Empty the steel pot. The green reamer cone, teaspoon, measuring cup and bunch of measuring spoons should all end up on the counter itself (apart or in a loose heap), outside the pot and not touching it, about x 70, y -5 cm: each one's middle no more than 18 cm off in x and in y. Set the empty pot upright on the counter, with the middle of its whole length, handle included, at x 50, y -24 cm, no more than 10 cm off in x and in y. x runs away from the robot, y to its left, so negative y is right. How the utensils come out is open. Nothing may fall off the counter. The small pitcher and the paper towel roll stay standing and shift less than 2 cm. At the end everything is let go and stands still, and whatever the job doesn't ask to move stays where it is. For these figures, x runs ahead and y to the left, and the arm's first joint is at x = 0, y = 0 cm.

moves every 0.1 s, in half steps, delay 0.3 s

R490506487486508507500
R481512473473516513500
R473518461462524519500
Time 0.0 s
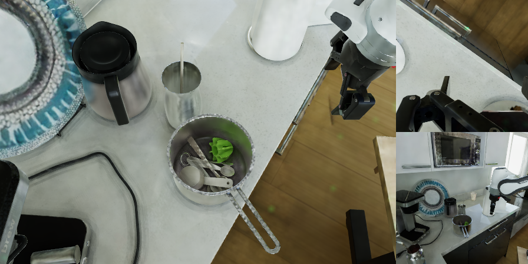C563 R562644342495599513503513401087e675554288

R467522459458526524500
R465524458458528524500
R466524456455528525500
R467522454455528525500
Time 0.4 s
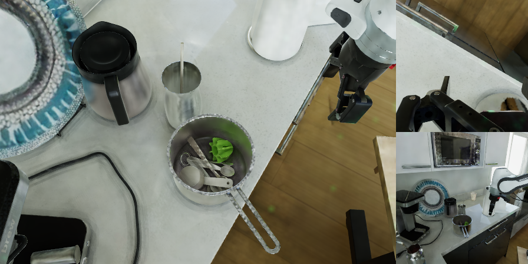C563 R560646338490599502495501400087e675554289

R469522455455528525500
R469520455457526526500
R471520456457526526500
R471520456457526526500
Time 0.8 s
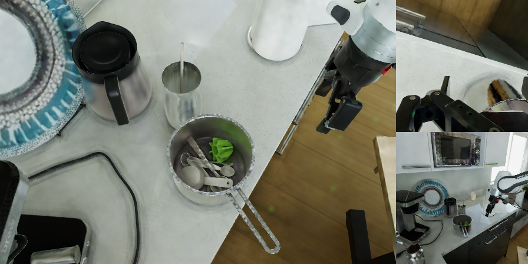C563 R556649331477596482482478404087e675554292

R471520456457526526500
R472518458457526526500
R472518458457528526500
R472516458457528526500
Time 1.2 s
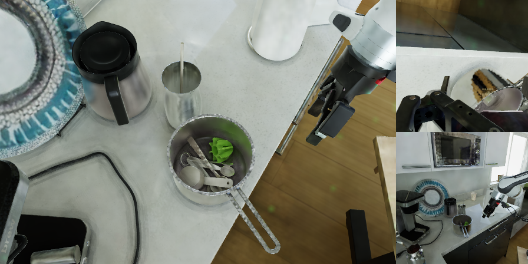C563 R551653324463586466473454415087e676554295

R473516461457528526500
R473516461457528526500
R472516463457528526500
R471514465458528524500
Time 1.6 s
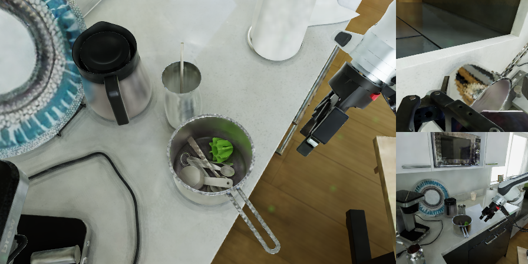C563 R547656318447571454469433432087e675555300

R470516466460528525500
R469516470461528523500
R468516472461528523500
R466514471458526524500
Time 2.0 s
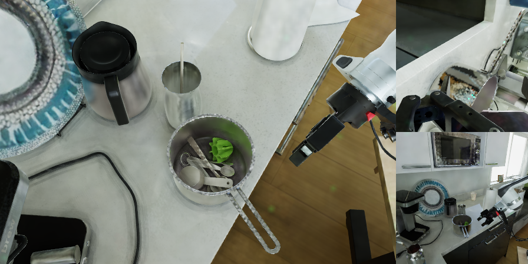C563 R542658311432552448470416455087e674556305

R464512472458526524500
R463514479461526523500
R466514484468524520500
R470514490474520515500
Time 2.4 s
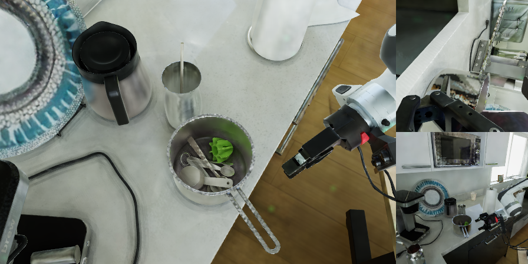C563 R538659305420532449476405479087e668556308

R477510497485514511500
R480508501487512510500
R482504501487512510500
R483502500485512511500
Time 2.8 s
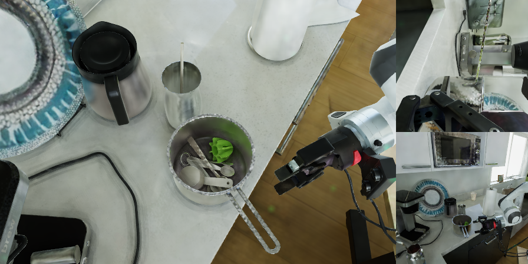C563 R534661301413515454483401499087e657555307

R484504498485512511500
R484506498485514511500
R487508501488510508500
R492508503494508504500
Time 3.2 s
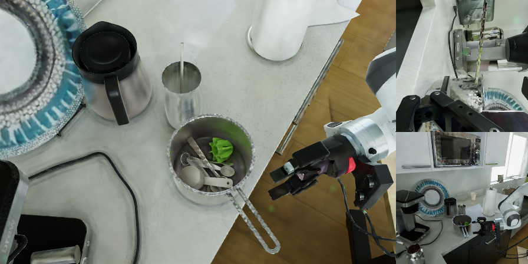C563 R531661300410508457488401507087e650554303

R495504507
R496498509
R496492509
R497492507
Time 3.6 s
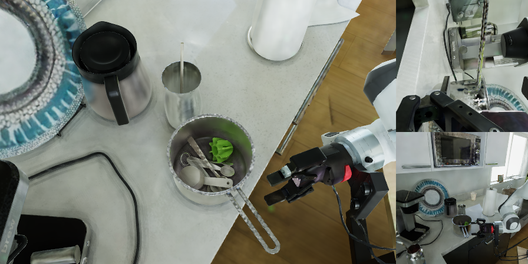C563 R530663298408504460491401512087e643555299

R498494506
R499496502
hold
hold
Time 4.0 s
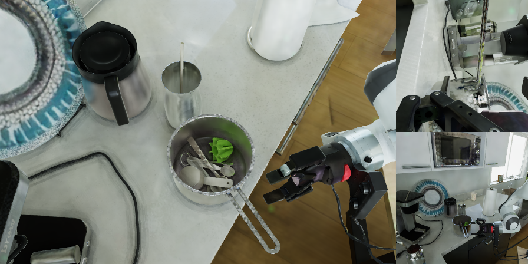C563 R529662299408503462491401513087e643555299

hold
R480504490500500500487
R458506481500500500487
R446510474500498500477
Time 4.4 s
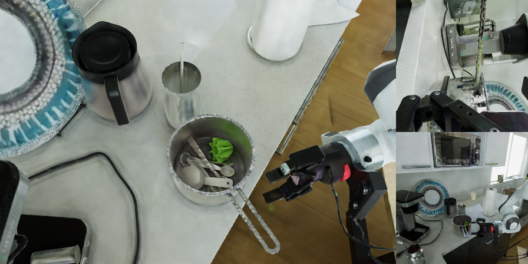C563 R529662299408502462492401514087e642555298

R437516470503496499486
R436518472503496497474
R437518474502496494482
R453516483500496494460
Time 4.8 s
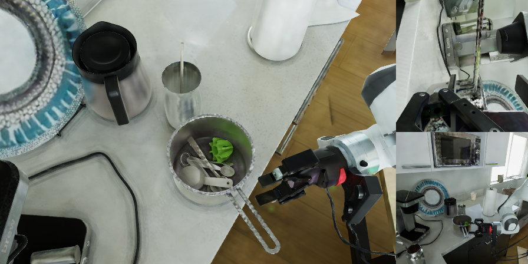C563 R525661298407500464494401515069e639555296

R467510491500496496460
R480508496500498496460
R486506498499498497460
R488504497499498497469
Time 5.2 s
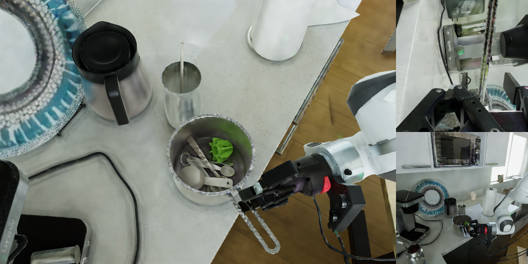C563 R519663294407501463494401513043e633557290

R488504497499498497478
R490504498499498497487
R491500501499498497495
R493498501498500499495
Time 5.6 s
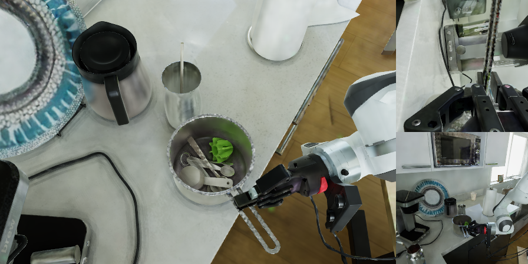C563 R518663294407501462493401513009e631557288

R497498503500500500495
hold
hold
hold
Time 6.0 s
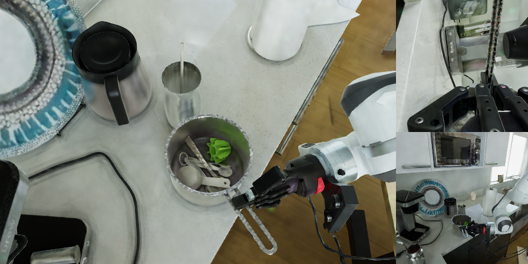C563 R517664294408502462492401514005e630558288

hold
R497478497493492495495
R495456491487484488495
R491432485479476483495
R490406483473470482496
